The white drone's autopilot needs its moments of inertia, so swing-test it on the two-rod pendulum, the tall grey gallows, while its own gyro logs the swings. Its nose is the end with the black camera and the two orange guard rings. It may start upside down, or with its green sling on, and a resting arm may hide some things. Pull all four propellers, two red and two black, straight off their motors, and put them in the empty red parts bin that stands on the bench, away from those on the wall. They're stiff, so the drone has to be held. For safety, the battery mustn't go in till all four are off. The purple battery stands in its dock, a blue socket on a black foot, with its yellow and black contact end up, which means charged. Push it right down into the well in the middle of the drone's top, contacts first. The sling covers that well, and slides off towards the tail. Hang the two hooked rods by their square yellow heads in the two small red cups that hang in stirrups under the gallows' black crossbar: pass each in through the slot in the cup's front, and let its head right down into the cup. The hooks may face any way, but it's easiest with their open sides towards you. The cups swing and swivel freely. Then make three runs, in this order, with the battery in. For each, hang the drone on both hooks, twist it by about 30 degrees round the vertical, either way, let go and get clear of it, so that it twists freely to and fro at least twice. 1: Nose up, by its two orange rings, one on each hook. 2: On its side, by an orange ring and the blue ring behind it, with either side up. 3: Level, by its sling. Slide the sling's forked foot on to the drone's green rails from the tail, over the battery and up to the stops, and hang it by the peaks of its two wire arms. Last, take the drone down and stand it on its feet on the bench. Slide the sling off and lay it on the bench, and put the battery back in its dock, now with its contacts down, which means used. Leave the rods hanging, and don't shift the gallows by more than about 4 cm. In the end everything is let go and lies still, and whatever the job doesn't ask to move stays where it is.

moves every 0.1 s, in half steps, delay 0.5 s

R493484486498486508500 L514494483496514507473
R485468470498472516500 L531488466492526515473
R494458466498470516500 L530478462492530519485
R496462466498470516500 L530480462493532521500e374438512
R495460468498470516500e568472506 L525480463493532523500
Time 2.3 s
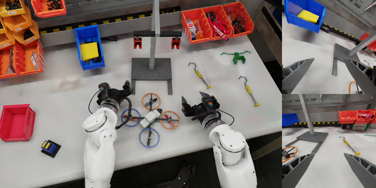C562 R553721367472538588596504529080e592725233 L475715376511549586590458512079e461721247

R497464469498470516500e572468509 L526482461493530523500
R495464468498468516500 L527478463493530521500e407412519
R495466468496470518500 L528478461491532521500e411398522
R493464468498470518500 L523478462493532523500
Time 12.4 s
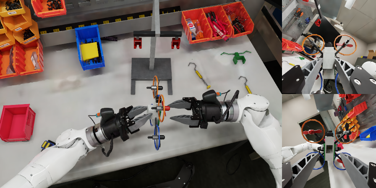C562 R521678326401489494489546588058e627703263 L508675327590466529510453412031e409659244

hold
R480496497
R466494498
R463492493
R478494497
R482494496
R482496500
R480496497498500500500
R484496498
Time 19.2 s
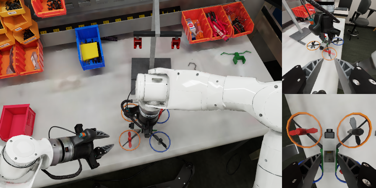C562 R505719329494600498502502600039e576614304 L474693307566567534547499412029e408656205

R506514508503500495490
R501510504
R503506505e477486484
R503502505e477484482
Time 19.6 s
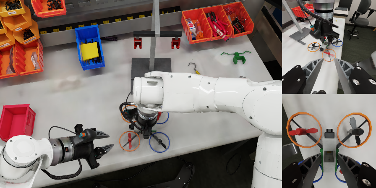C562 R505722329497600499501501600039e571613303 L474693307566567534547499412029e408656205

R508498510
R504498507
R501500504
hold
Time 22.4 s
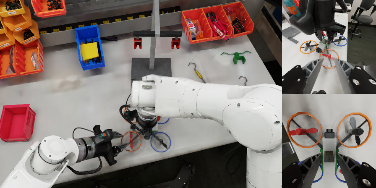C562 R506726330499600500501500600039e558605294 L484713313565568535547500412029e406655214

hold
hold
hold
hold
hold
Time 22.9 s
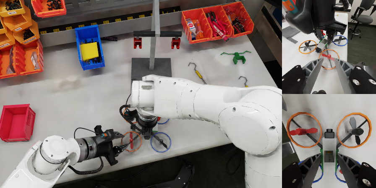C562 R507726330500600501501499600039e556604292 L485714313565568534547500412029e406655215

L509512504
L515520508
L516524504
L510514502
L508512502
L507512504
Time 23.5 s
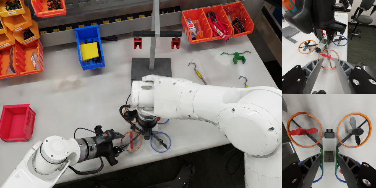C562 R506726330500600500501500600039e555604292 L485714314565567534547500412029e406655215

L508512502
L508512502
L509512504
L510512502
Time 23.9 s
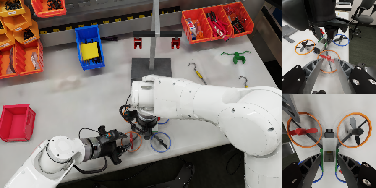C562 R506726330500600500501500600039e555604292 L488718315565567534547499412029e406654218

L506508501
L502504500500500500471
L500500500500500500471
L500500498500500500485
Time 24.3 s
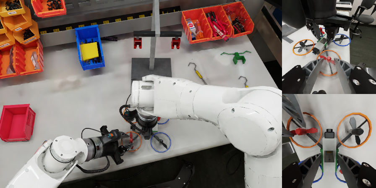C562 R506726330500600500501500600039e555604292 L489720316565567534547499412029e405654220

L500500498500500500487
L500500498500500500487
L500500500500500500487
hold
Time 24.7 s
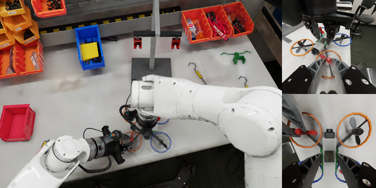C562 R506726330500600500501500600039e555604292 L490721316565567534547499412015e405654222

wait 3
L500486500
L500474500
L485452503498500501490
L470436505495500505490
R505502505 L473448510499498506490
Re490496491 L457468517498496510490
Re488496491 L438484510489496514490
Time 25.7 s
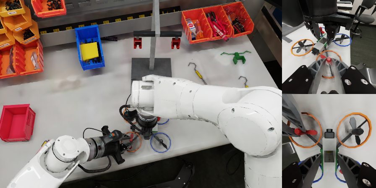C562 R506726330500600500501500600039e555604292 L490720316565568534547499412014e405654221

L424482519488494516490
L451484515493496511490
L451486515494494509490
L436488512489492512490
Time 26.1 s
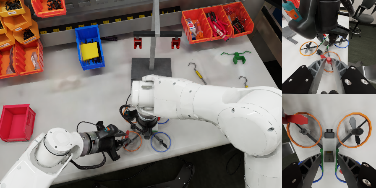C562 R507726330500600501501499600039e555604292 L486712316563570532547498412014e405653220

L424484517489490514490
L452486513494494509490
R500494500500492500490 L452486513496492507490
R500488500500480500490 L436488512492486508490
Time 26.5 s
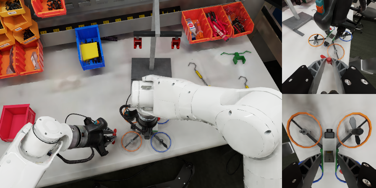C562 R507726330500600501501499600039e554604291 L474710317555579527550494414014e405651223

R500486502500476500490 L425486515492484508490
R498490501500486500490 L452490511497490505490
R495494503502484500490 L452490511497486505490
R497498503502478500490 L438488510495482505490
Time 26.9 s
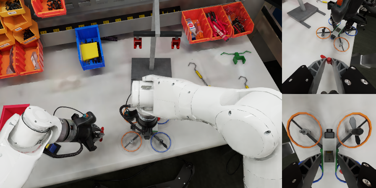C562 R507726330500600500500500600039e554604290 L462708319548585523555491417014e406649225

R498500500500476500490 L425484515495480505490
R498500500500484500490 L450490511497486503490
R498500500500484500490e508504508 L452490511499486504490
R498500500500478500490e510504509 L438488510497482505490
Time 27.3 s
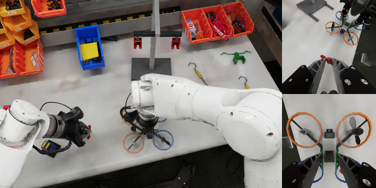C562 R507724330500600500487500599039e554603290 L450706320542588523563490423014e406648226

R496502499498476501490 L425486513494478507490
R498502500498486501490 L453490509497486503490
R500500502500486502490 L453490509499486504490
R500498502500478500490 L438488510497482505490
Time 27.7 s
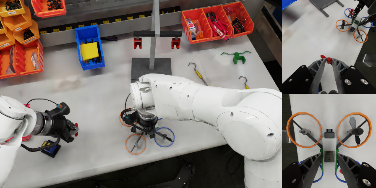C562 R507724331500600501473499596039e554603290 L438704322537590524572489431014e406647226

R500500500500476500490 L425486513495478505490
R500500502500486500490 L453488509497486503490
R500500500500486500490 L451490509497486503490e504474507
R500500502500478500490 L438488510497480505490e507468512
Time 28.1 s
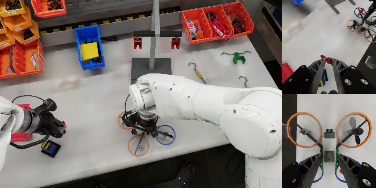C562 R506724331500600501459499591039e555604291 L427703324531592525580490440014e406646227

R500500502500476500490 L421482512496476507490
R500500502500484500490 L453486509497486503490
R498500501500484500490e510504509 L449492509497486505490
R498500501500478500490e512506511 L436494510497482505490
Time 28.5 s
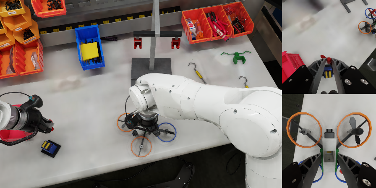C562 R506724331500600500447499585039e556603291 L416701325525593525586490451014e407644229

R494500499500476502490 L424494511494478507490
R496500499500486502490 L454498506495486503490e511468521
R498500500500486500490 L454502506497486503490e513470522
R498500501500478500490 L431504506494480507490
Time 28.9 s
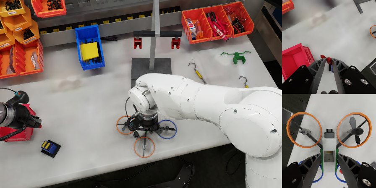C562 R506724331500600500437499577039e556603291 L405699327520595526592492461014e408639232

R498500500498474500490 L424506509494476507490
R498500500500486500490 L455506506497486505490
R498500501500488502490 L464510504497488503490
R496500501500486502490 L462512505497488503490e515490532
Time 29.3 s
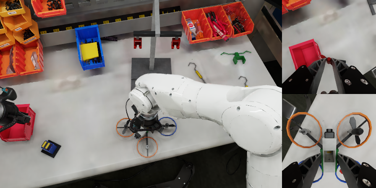C562 R506724332500600501425499567039e557604292 L393699329514596524596493473014e410635237

R496500501500488500490 L459514507497488503490e517488535
R496500501500488500490 L463510502495490505490
R498500500500490500490e508504508 L469508501497492503490
R498500500500492500490 L479508503498494501490
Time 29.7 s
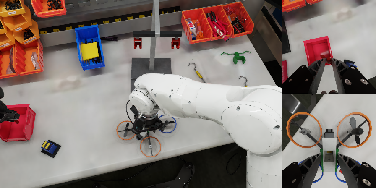C562 R506724332500600500417500556039e557604292 L381700330507597523599496485014e412633243

L483506502498494501490
R499502498500494502490 L485506503
L491504502
R498502500500486500490 Le507488506
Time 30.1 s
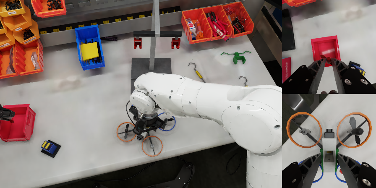C562 R506724333500600500412500548039e557604293 L374703331503598521600498493014e414632249

R496502501500474500490 Le507484504
R494508501500476502490 L493496496
R494514501500482502490 L496494499
R498510500500490500490 L498496501
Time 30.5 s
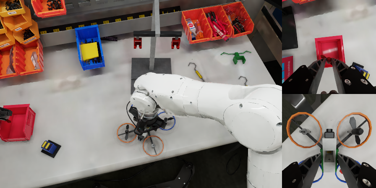C562 R506724332500600500410500544039e558605294 L371704331502598520600499496014e415633252

R500504500
hold
hold
hold
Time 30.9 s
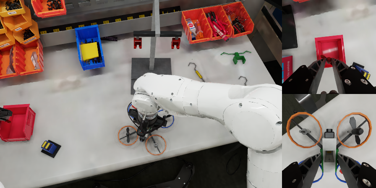C562 R505725333500600500405499530039e558605294 L371704331502598520600499496014e416631253

hold
L501528506500498500490
L504556511
L509568506
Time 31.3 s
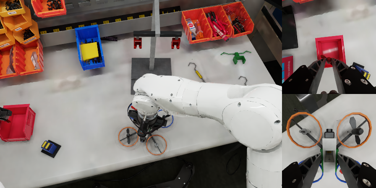C562 R505726333500600500404500528039e558606295 L371704331502598520600499496014e416631253

L506546501
L503536503
L503536505
L503536503
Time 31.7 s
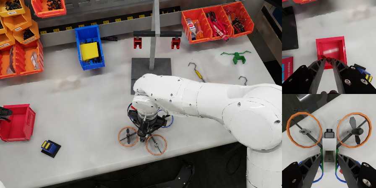C562 R505726333500600500404499528039e558606295 L370707333501598521600500497014e416632253

L504530501
L504524501e503498505
L504520501e505496505
L499516498
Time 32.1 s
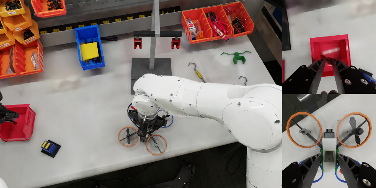C562 R505726333500600500404499528039e558606295 L371716334501598520600499497014e415636254

L500516502
L501518502
L502516500
L502510500500500500515
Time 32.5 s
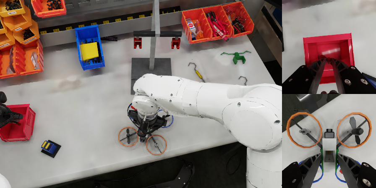C562 R505726333500600500404499528039e558606295 L372721335502598521600498497014e415638255

L502504500500500500515
L502502499500500500512
hold
hold
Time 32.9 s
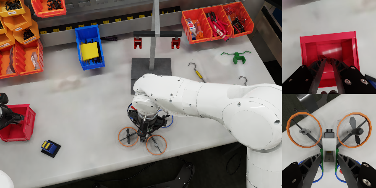C562 R505726333500600500404499528039e558606295 L372724335502598520600499497014e416639256

hold
hold
hold
hold
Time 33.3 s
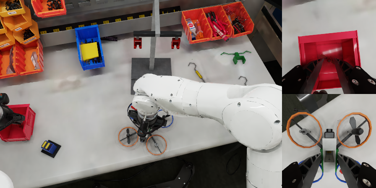C562 R505726333500600500404499528039e558606295 L372725335501598520600500497027e415639256

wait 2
L499452496
L499402494
L509384496504504501500
L522392495504510499500
L545426490505516497500
L557454493507520497500
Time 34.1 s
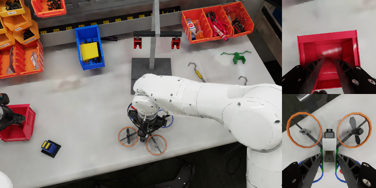C562 R505726333500600500404499528039e558606295 L372724334502598520600499497028e415638256

L568470489507524496500
L541480493505516497500
L543492494505516497500e504478474
L558500489505520495500e501478467
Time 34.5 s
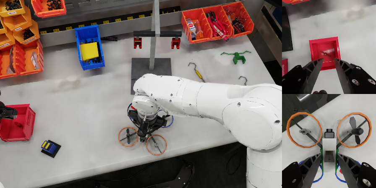C562 R505726333500600500404499528039e558606295 L376704333505598521600497492028e417629252

L570500483505524495500
L545498490505516497500
L545506492503514497500
L558512491505520497500
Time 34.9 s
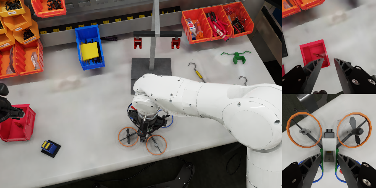C562 R505726333500600500404499528039e558606295 L386698332510597524598495480028e415625244

L571514488505524495500
L549508491505516497500e500494482
L549508493505516497500e501494486
L558510489505520497500
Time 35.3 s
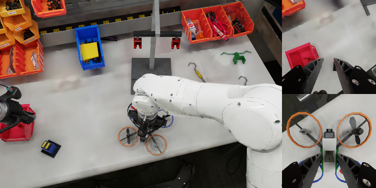C562 R505726333500600500404499528039e558606295 L399699330517595526594492466028e415623237

L571514488505524495500
L549510491503516497500
L549510493503516497500
L561512492505520495500
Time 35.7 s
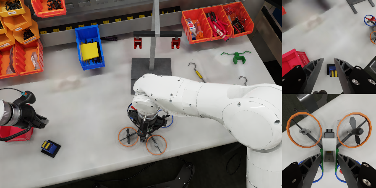C562 R505726333500600500404499528039e558606295 L410701328523594527589491454028e414623233

L571514488506524493500
L547510493505516497500
L547510493505514497500
L561512492507520496500
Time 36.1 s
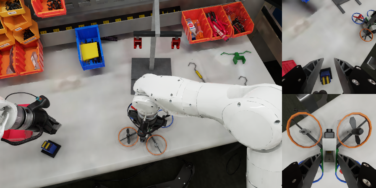C562 R505726333500600500404499528039e558606295 L423703326530592526581490442028e413624229

L573514488508524494500
L549512491503516497500
L549512491505512495500
L562514490510514492500
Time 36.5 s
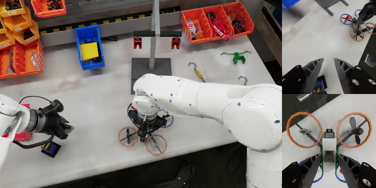C562 R505726333500600500404499528039e558606295 L434705324536590525572490431028e412626228

L575516485509516488500
L552510490506510491500
L549512491508508492500
L563512492513508489500
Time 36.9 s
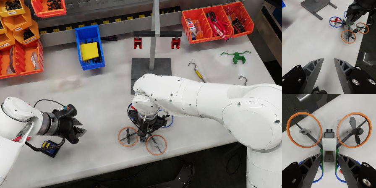C562 R505726333500600500404499528039e558606295 L446707323543587524562491422028e411628227

L573514486513508487500e486546480
L554512488511506490500e489540485
L544512490509506490500
L539510493509504490500
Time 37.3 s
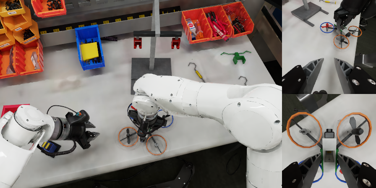C562 R505726333500600500404499528039e558606295 L458710321550583525555493417028e409632225

L537510492506502491500
L530510493506502493500
L524508493505502495500
L518508494503502497500
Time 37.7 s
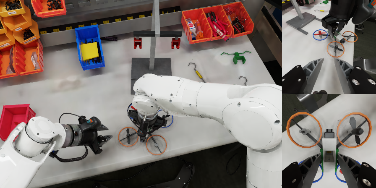C562 R505726333500600500404499528039e558606295 L470711320558576530550496414028e407639222

L515506495503502497500
L515508497
L515508495503502497500
L515506495e499512498
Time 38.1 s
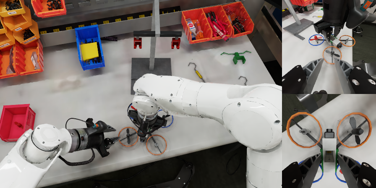C562 R505726333500600500404499528039e558606295 L477712319562571533549498413028e407642220

L509506496500500498500
L505504497
L500504498
hold
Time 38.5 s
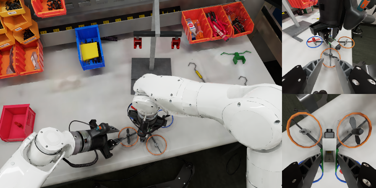C562 R505726333500600500404499528039e558606295 L480713319564568534548499412028e406644220

hold
L507514506
L512524509
L515526506
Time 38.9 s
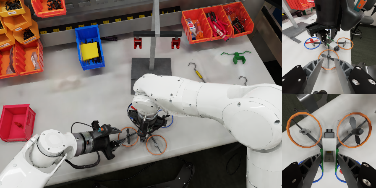C562 R505726333500600500404499528039e558606295 L482714318565567535547499412028e406645220

L508516502
L506512501
L507512506
L509514504
L507514504
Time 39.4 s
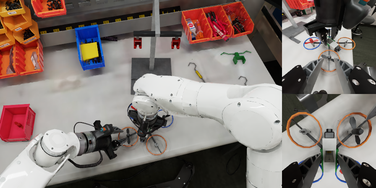C562 R505726333500600500404499528039e558606295 L484716319565567535547500412028e406643222

L507512504
L507512504
L503508503
L500504500500502500472
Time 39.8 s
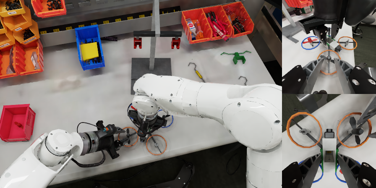C562 R505726333500600500404499528039e558606295 L485719320565567535547500412028e407642226

L500500502500502500472
L500500500500500500485
L500500500500500500487
L500500500500500500487
